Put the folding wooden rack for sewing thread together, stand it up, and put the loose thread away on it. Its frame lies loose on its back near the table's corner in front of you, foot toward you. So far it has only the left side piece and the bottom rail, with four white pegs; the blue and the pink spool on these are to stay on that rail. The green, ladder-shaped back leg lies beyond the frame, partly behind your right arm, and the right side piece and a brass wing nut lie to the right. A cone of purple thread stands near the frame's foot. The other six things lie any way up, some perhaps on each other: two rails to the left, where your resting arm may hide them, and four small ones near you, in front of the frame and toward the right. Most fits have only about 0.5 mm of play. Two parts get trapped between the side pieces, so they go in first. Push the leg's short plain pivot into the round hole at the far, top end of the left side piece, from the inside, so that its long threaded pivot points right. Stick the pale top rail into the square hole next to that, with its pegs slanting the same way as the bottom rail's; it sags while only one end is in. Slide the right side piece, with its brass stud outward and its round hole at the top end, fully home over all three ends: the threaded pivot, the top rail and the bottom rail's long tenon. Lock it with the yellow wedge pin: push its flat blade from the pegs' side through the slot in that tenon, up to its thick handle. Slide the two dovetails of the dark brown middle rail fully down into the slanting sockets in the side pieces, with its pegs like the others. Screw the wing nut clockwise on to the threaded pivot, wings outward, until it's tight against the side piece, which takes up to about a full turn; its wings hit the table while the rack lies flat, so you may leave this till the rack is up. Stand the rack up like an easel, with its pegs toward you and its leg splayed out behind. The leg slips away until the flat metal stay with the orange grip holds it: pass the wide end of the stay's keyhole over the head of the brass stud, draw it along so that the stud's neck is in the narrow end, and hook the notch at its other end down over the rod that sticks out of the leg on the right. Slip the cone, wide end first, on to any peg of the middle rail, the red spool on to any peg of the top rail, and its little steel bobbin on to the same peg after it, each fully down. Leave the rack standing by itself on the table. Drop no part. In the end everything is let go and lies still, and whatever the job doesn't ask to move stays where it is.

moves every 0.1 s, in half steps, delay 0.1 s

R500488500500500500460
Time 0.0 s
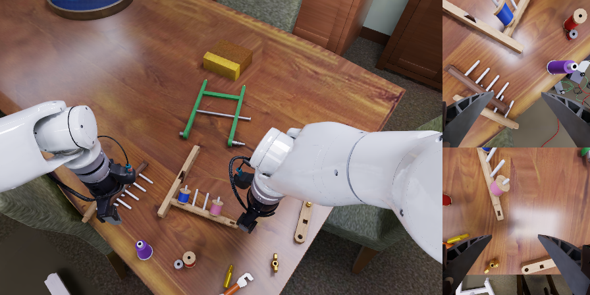C554 R521684334492599512558495582082e553553276 L436685338512599496511494401082e383589280

R500476500500500500460
R498480501500500500461
R498492501500500500480
R497500499500500500492
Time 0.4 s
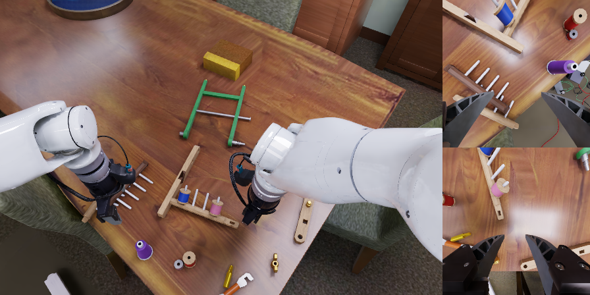C554 R521681334492599512558495581034e553551275 L436685338512599496511494401082e383589280

hold
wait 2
R496506501501496504500e511504501
R487520504507488515500e533518504
R475536502509480527500e559534508
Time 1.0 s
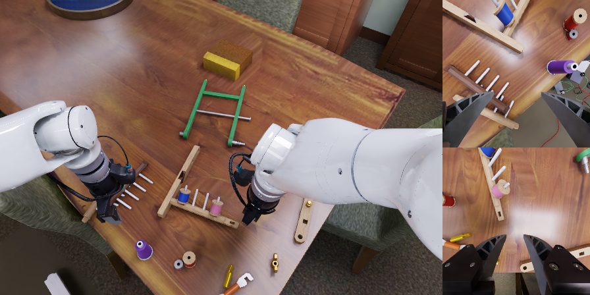C554 R521681334491599513557494582030e553552275 L436685338512599496511494401082e383589280

R469546489511474534500e576548507
R463544476510474539500e578554502
R466534467507480534500e567548499
R480522471503488522500e546534498
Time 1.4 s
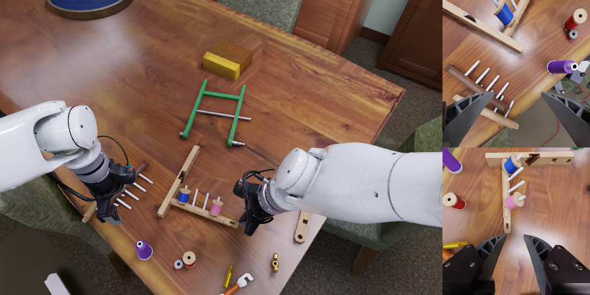C554 R513688333463591518540498592030e567560276 L436685338512599496511494401082e383589280

R493510485501496510500e520516498
R499504496
hold
R502504499
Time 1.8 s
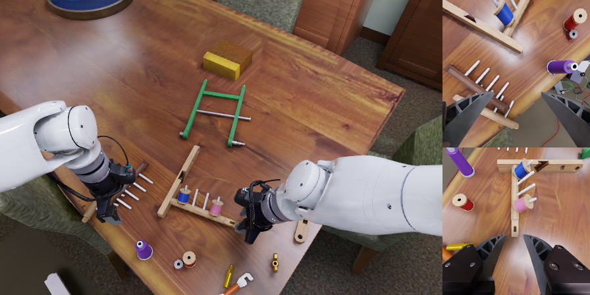C554 R511690330456588518537500593030e572564276 L436685338512599496511494401082e383589280

hold
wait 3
R493518504e492514509
R476550510e477542526
R467560509e472552530
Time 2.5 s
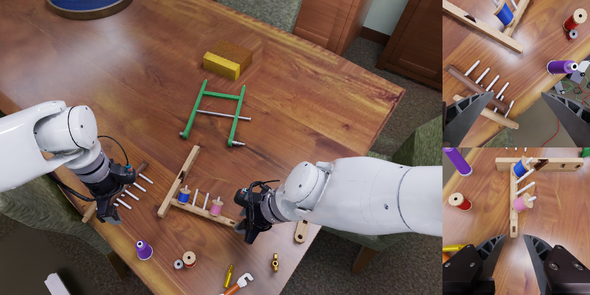C554 R510693331457588518537499593030e571566277 L436685338512599496511494401082e383589280

R479536500e485532518
R490508501
R494498502
R496498499
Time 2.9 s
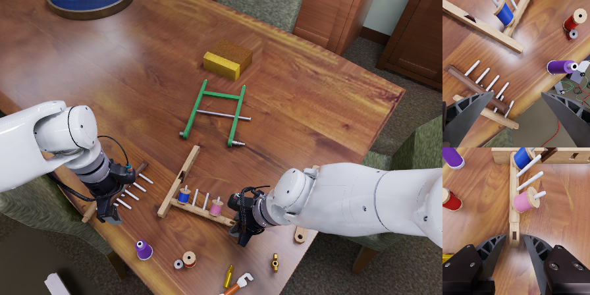C554 R508699332457588518537500593030e569571280 L436685338512599496511494401082e383589280

R496498499
R496498499
R496498499
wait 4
R500500500497498499469
R500500500497498499469
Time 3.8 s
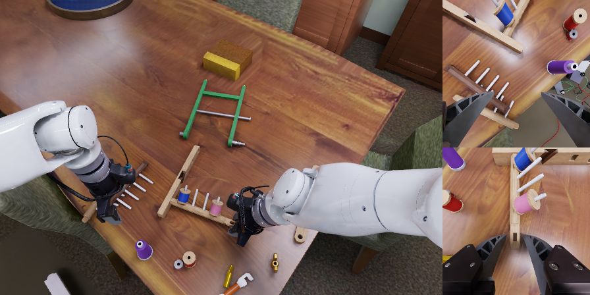C554 R507699332456588517537500593023e569571280 L436685338512599496511494401082e383589280

R501500504500500500483
R501500502500500500484
R501500502500500500484
R501500502500500500484
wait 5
L500488500500500500460
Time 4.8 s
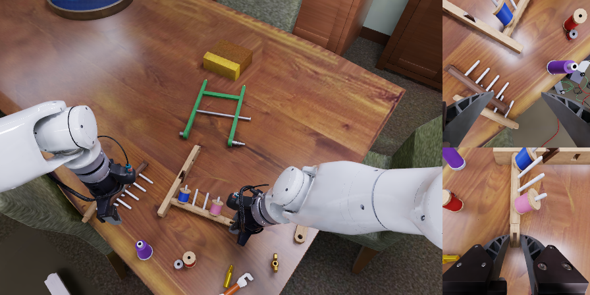C554 R507699332457589516536500593016e568571280 L436685338512599496511494401082e383589280

L500476500500500500460
L503480501500500500460
L503492501500500500479
L500498500500500500492
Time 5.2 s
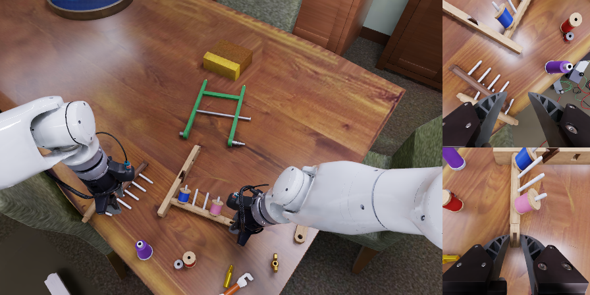C554 R507699332457589516536500593016e568571280 L436682338512599496511494401036e383589279

hold
hold
L497504509503502501500e501498504
L484516535509510508500e509492516
L464530571519520519500e522484535
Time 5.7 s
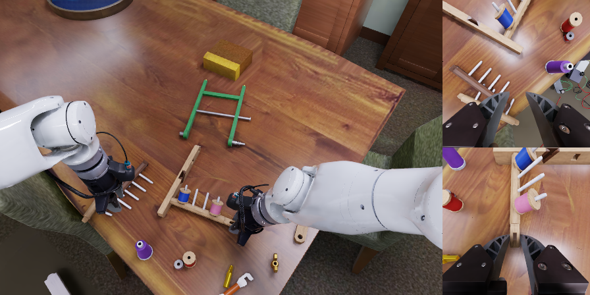C554 R507699332457589516536500593016e568571280 L435682340511599497509496400028e384588281

L449542601526530527500e534478552
L445544627529540532500e549474566
L451540648533550536500e565472576
L471528663535562537500e578472580
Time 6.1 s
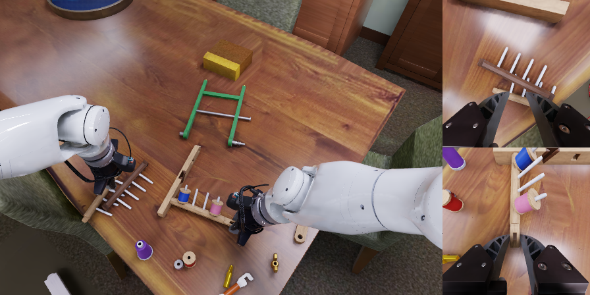C554 R507699332457589516536500593016e568571280 L427689359496599513488513402028e389584289

L496516668533572538500e593476579
L528506663529580537500e605482577
L562500646524586534500e613488570
L594498621517588532500e618494558
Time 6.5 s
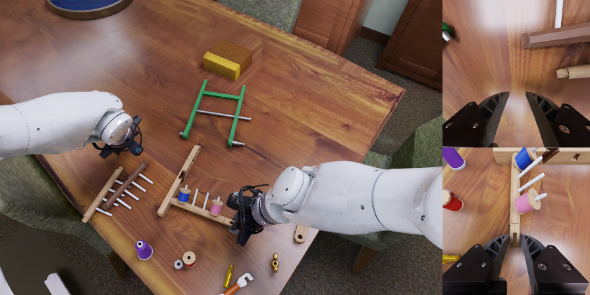C554 R507699332457589516536500593016e568571280 L430692397489589545431526433028e410579306

L614498591509586529500e620500547
L626500564502580527500e617506536
L621500536498572526500e609510524
L614500515494562521500e595510515
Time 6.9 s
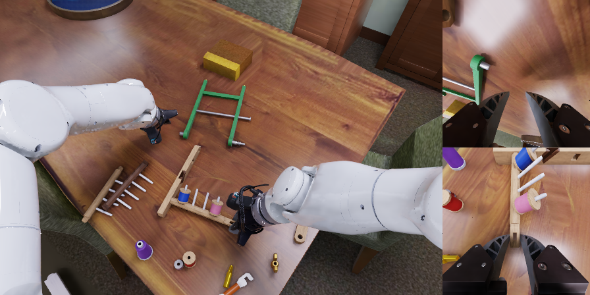C554 R507699332457589516536500593016e568571280 L450691413501585553403514480028e431579315

L595500503493550517500e580510508
L569500499494536515500e560510504
L541502497497522509500e536508501
L515502499499508504500e513504500
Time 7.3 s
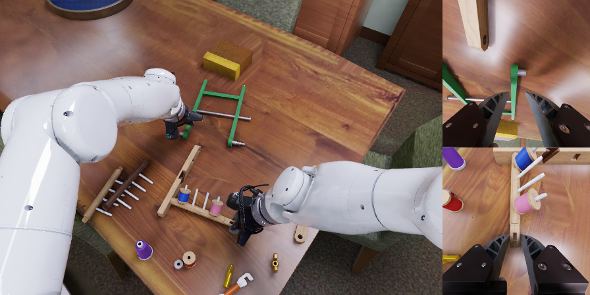C554 R507699332457589516536500593016e568571280 L471691414510588546402501518028e447581317

L502504499
hold
hold
hold
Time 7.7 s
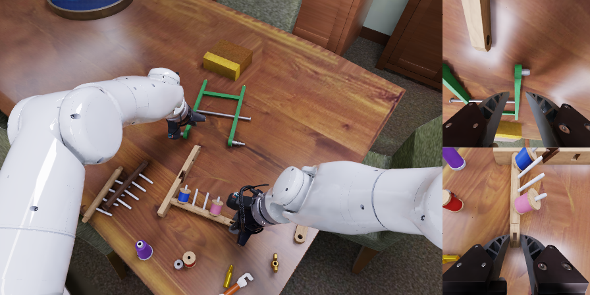C554 R507699332457589516536500593016e568571280 L472692414509588546402500520028e449582317

hold
L500512506e503514501
L502534518e512548505
L507554521e518574505
L509550514501502497500e515564501
L508526504e506530500
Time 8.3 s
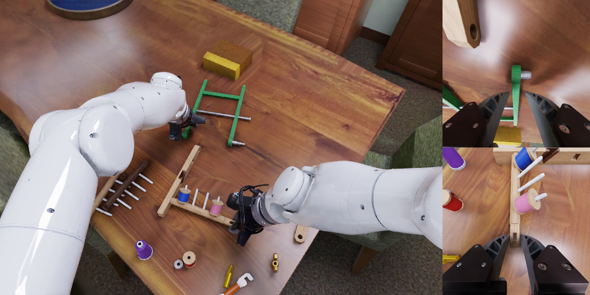C554 R507699332457589516536500593016e568571280 L472697417509588546402499520028e451590318

L501506502
hold
hold
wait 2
L500500500500500500472
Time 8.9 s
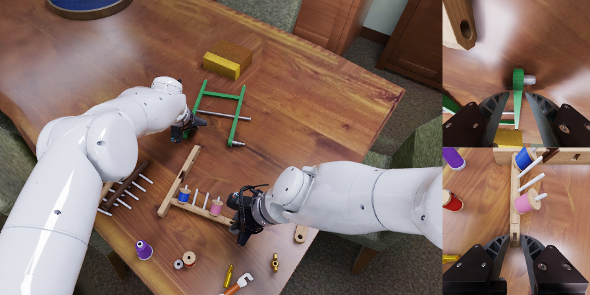C554 R507699332457589516536500593016e568571280 L473700418510588546402500521028e452593318

L500500500500500500472
L500500500500500500485
L500500500500500500489
L500500500500500500489
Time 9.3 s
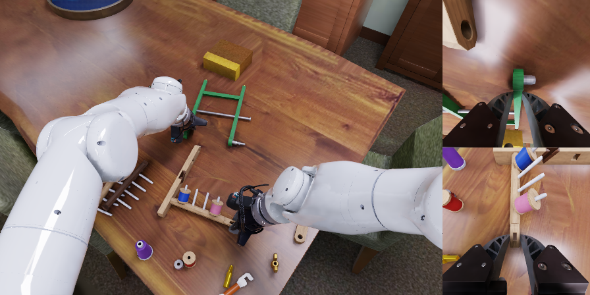C554 R507699332457589516536500593016e568571280 L473700418510588546402500521012e452593318

L500500500500500500489
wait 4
L511500494500502500490
L522500489500504500490
L528498483498506501490
L528498483498506501490
L527498485500506500490
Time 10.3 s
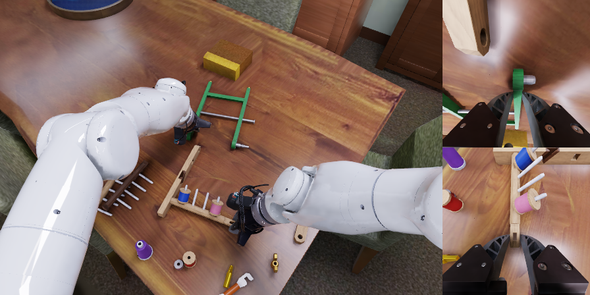C554 R507699332457589516536500593016e568571280 L477700416511588546403501523012e452591318

L527498485500506500490
L527498485500506500490
L520498489
L520498489
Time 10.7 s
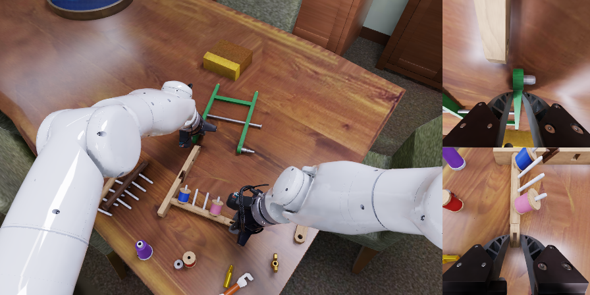C554 R507699332457589516536500593016e568571280 L482700413513588545404501527012e454589317

L523498488500504500490
L530498484500506500490
L530498484500506500490
L529498484500506500490
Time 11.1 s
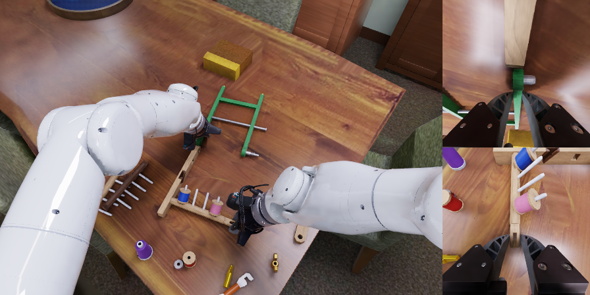C554 R507699332457589516536500593016e568571280 L485700411514588545404500529012e455588317

L525498488
L523498488500504500490
L523498488500506500490
L515498493
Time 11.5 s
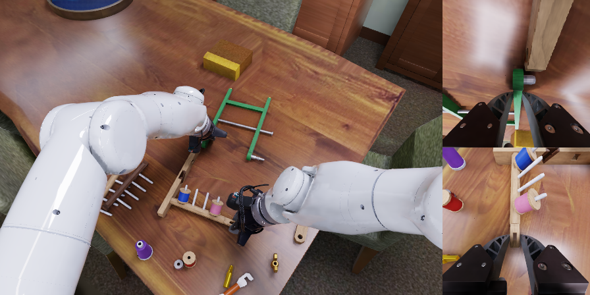C554 R507699332457589516536500593016e568571280 L490700408515588544405500533012e456586317

L509498489
L506498485
L501498485
L499498485
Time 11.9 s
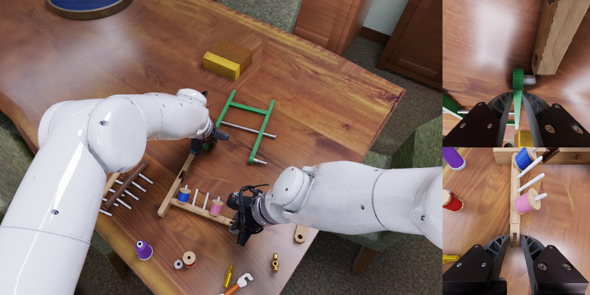C554 R507699332457589516536500593016e568571280 L492700406516588544406500534012e457584317

L500498487500502500490
L498498488
L499498490
L499498490
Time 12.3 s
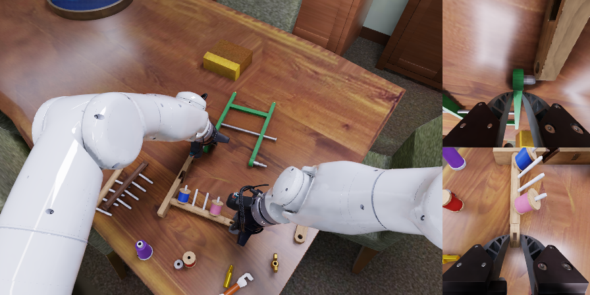C554 R507699332457589516536500593016e568571280 L492700404517588544406500535012e456582317

L498498492
L498498494
L496498495
L496498495
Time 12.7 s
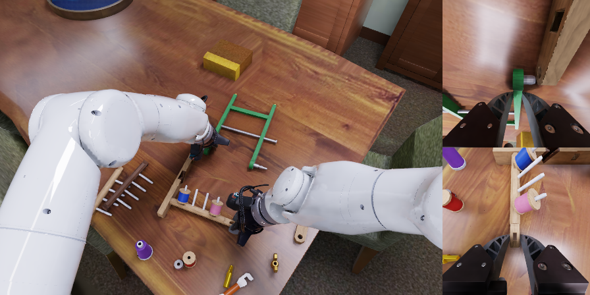C554 R507699332457589516536500593016e568571280 L492700401517588544406501535012e455581316

L497496497
L499496496
L499498496
L499498496500502500490
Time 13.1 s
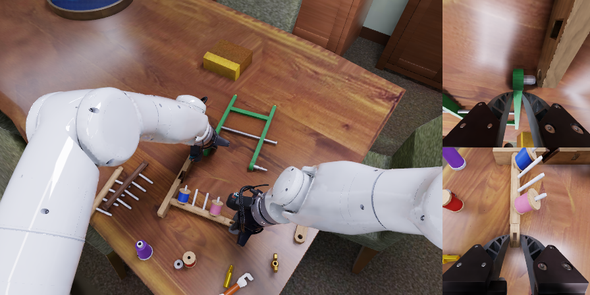C554 R507699332457589516536500593016e568571280 L492700400517588544407500535012e455580316

L497498497
L498498494
L500498494
L500496494
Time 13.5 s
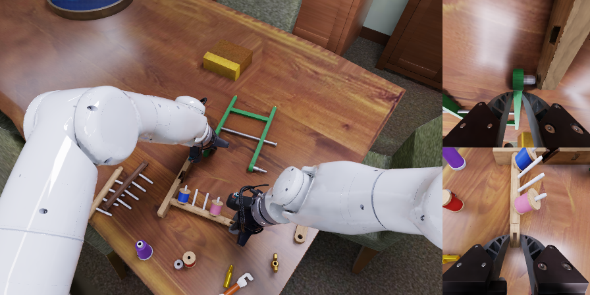C554 R507699332457589516536500593016e568571280 L492700399517588543407501536012e455579316

L499496496
hold
L497498503
L497498503
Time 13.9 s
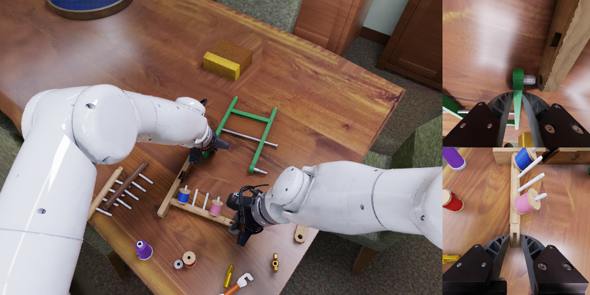C554 R507699332457589516536500593016e568571280 L492700398518588543407501537012e455578316

L497498503
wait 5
L498502501
L496502501
L496502501
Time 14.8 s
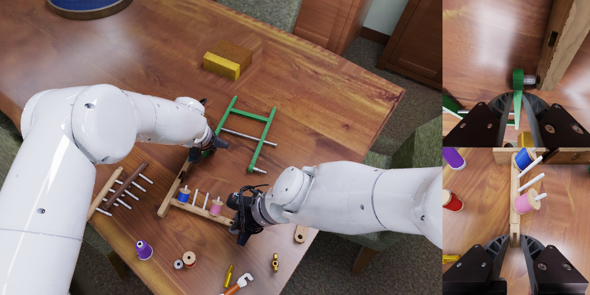C554 R507699332457589516536500593016e568571280 L492700399517588544407500536012e454578316

L494502502
L494502502
L496502499
L496502499
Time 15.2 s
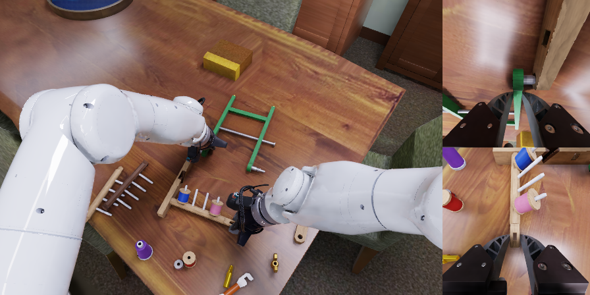C554 R507699332457589516536500593016e568571280 L490700399517588544407500536012e454578316

L494502500
L494502502
L494502502
L494502502
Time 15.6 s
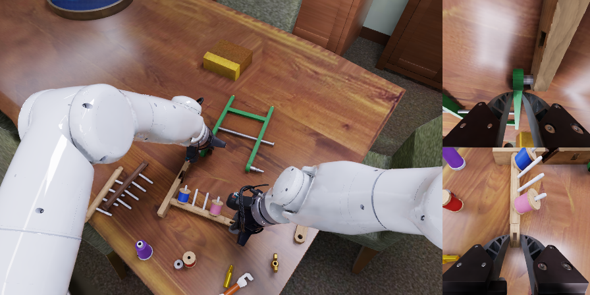C554 R507699332457589517536500593016e568571280 L490700399517588544407500536012e454578316

L494502502
L495502504
L495502504
L494500502
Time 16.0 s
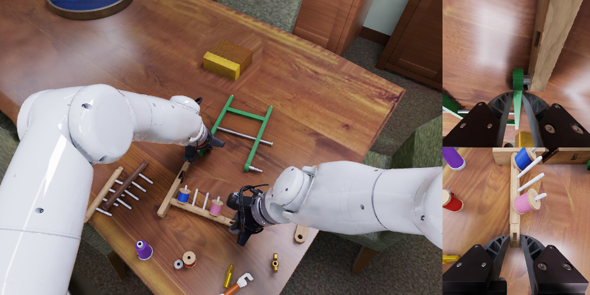C554 R507699332457589517536500593016e568571280 L489700400517588544407500536012e453579316

L494500502
L494500502
L496500501
L494500502
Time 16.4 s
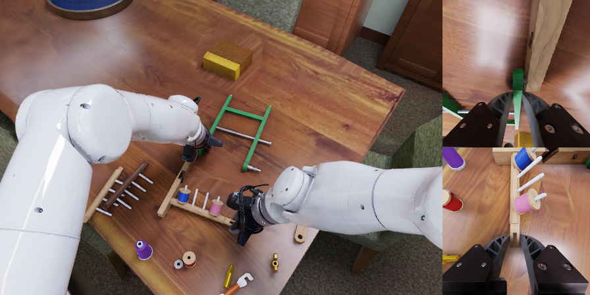C554 R507699332457589517536500593016e568571280 L487700400517588544407500536012e453579316

hold
hold
hold
hold
hold
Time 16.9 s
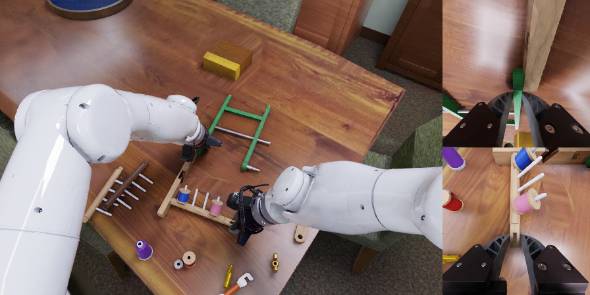C554 R507699332457589517536500593016e568571280 L487700400517588544407500536012e452579316

L501500502498502501514
L501500502498502501513
L500502500500500500510
L500506494
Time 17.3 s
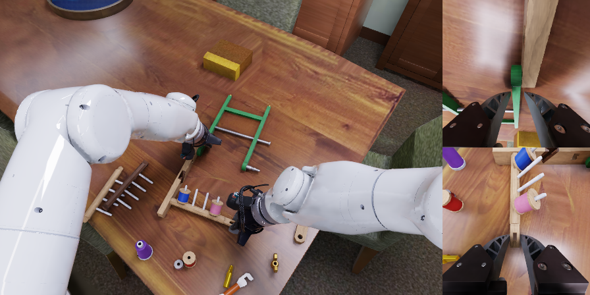C554 R507699332457589516536500593016e568571280 L487700401517588544407500537023e452579316

L500506494
hold
hold
hold
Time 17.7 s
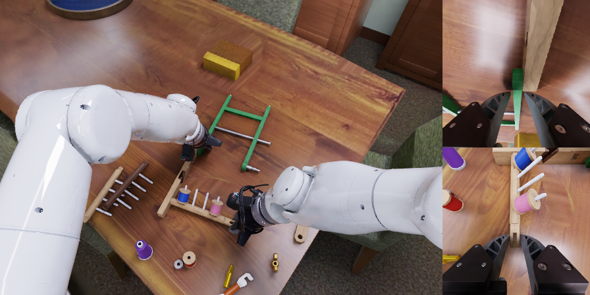C554 R507699332457589516536500593016e568571280 L487700401517589543407500537024e452578316

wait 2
L496478489
L491456480
L472446473500484500522
L455450466500468500522
L453454459497462499512
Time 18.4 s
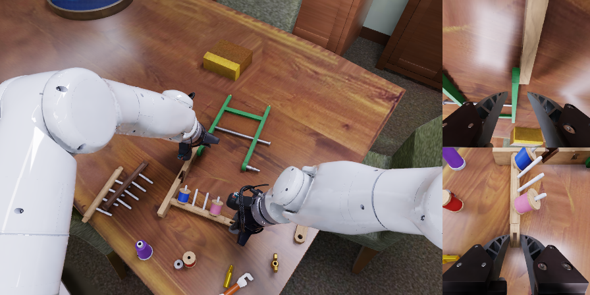C554 R507699332457589516536500593016e568571280 L484694397515589544405500532034e450571315

L457454459497462499500
L477472476497478499500
L497490490
hold
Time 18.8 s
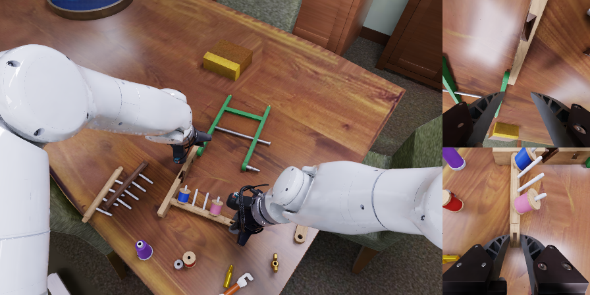C554 R507699332457589516536500593016e568571280 L476686390505589544400501509045e445561311

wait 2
L494498502502494499500e496500499
L474498504504476494500e483500499
L445498499508454491500e468500498
L414504480505432490500e453502496
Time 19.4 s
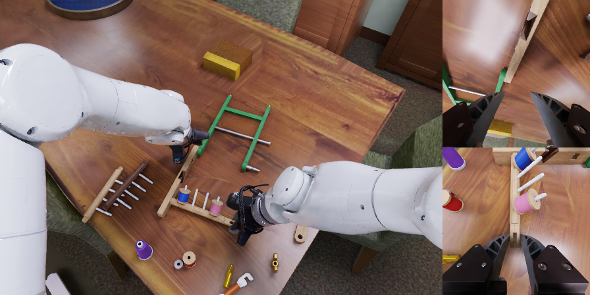C554 R507699332457589516536500593016e568571280 L472686391501588547400504496046e442561311

L393512449499418490500e444504495
L382520414492412494500e441506492
L390524382485414499500e443506491
L412522365480422498500e448506489
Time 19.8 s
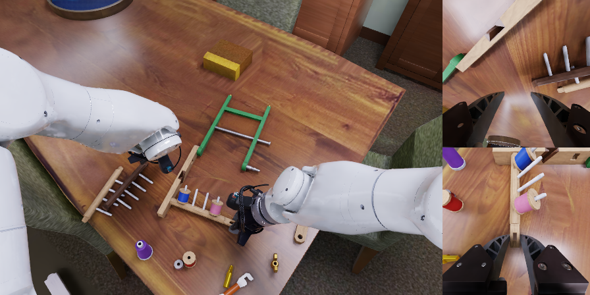C554 R507699332457589516536500593016e568571280 L449688378477589540421506440045e432562310

L441516376480438498500e459504490
L469508418485462501500e475504493
L492502469494488500500e491502499
L501500496
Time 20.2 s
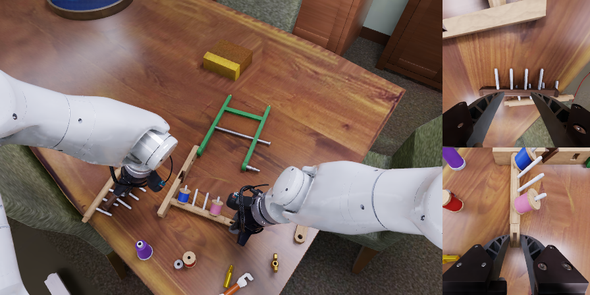C554 R507699332457589516536500593016e568571280 L438691358466592518448498414045e425563308

hold
hold
hold
L493520504e502514506
L479556513503498501500e504538518
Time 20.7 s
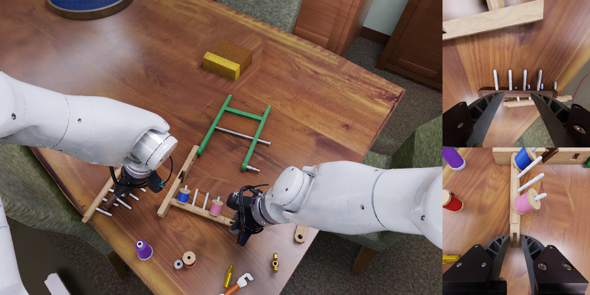C554 R507699332457589516536500593016e568571280 L438691358466592518448498414045e425564309

L475566512e504546520
L482538504e501526510
L497510503
L501500504
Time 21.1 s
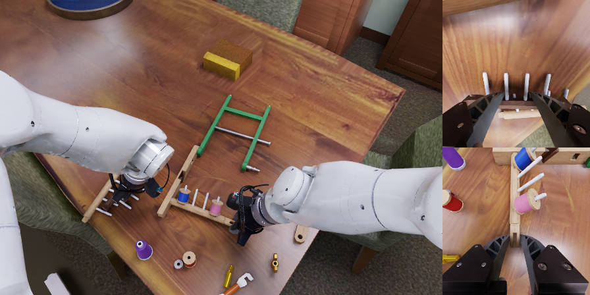C554 R507699332457589516536500593016e568571280 L434700359465592518449498414045e425569311

L501500504
L501500504
hold
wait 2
L500500500500502500460
